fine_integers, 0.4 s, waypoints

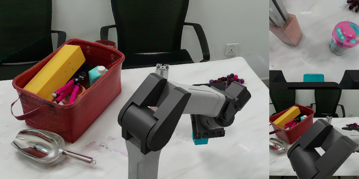R 154 -311 75, 66 -19 -73, -32 -95 -4, 37. Camera -408 224 821, 70 -38 -60, -48 -88 0
15396,-31143,7534,28068,-4899,11181,3660

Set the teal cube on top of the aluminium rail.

20547,-29431,23564,26694,-6825,10978,1978
